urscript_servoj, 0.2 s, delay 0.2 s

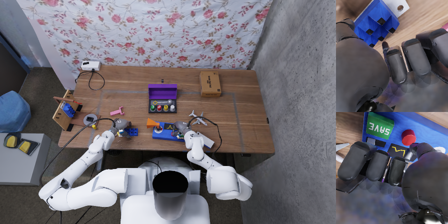R joints -60 -40 -42 -143 -59 -57 45, 390 -42 82, -8 30 -95, -95 27 17, 0, tips -48 -160 222, -51 -164 224, -21 -142 134, -1 -145 130, 17 -145 120. L joints 86 65 5 -122 32 12 -9, 415 257 29, 1 0 -100, 100 4 1, 67, tips -85 130 216, -86 211 216, -35 150 115, -16 152 116, 7 158 113. Camera -142 16 1306, 49 -2 -87, 0 -100 2
servoj([-1.0453, -0.6905, -0.7402, -2.4914, -1.0331, -0.9970, 0.7938]) # right
rq_move(255) # right
set_thumb([-0.048, -0.160, 0.222]) # right
set_index([-0.051, -0.164, 0.224]) # right
set_middle([-0.021, -0.142, 0.134]) # right
set_ring([-0.001, -0.145, 0.130]) # right
set_little([0.017, -0.145, 0.120]) # right
servoj([1.5025, 1.1426, 0.0876, -2.1299, 0.5658, 0.2076, -0.1513]) # left
rq_move(76) # left
set_thumb([-0.085, 0.130, 0.216]) # left
set_index([-0.086, 0.211, 0.216]) # left
set_middle([-0.035, 0.150, 0.115]) # left
set_ring([-0.016, 0.152, 0.116]) # left
set_little([0.007, 0.158, 0.113]) # left

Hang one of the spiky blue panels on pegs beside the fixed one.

set_index([-0.050, -0.164, 0.224]) # right
set_little([0.017, -0.146, 0.120]) # right
servoj([1.4778, 1.1230, 0.1343, -2.0910, 0.5812, 0.1884, -0.1256]) # left
rq_move(126) # left
set_thumb([-0.083, 0.135, 0.217]) # left
set_index([-0.084, 0.207, 0.217]) # left
